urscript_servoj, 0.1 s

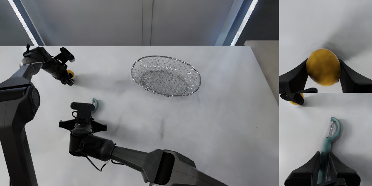R joints 72 159 -145 -42 57 91, 326 252 24, 67 19 -71, 3 -97 -23, 19. L joints 9 139 -111 -17 49 63, 544 372 26, 35 -12 -93, -68 -72 -16, 55. Camera -22 32 714, 57 1 -82, 1 -100 0
servoj([1.2653, 2.7801, -2.5237, -0.7275, 0.9898, 1.5874]) # right
rq_move(206) # right
servoj([0.1607, 2.4252, -1.9296, -0.2976, 0.8511, 1.0953]) # left
rq_move(115) # left

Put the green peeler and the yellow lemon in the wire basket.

servoj([1.2660, 2.7687, -2.5123, -0.7272, 0.9875, 1.5858]) # right
rq_move(230) # right
rq_move(138) # left
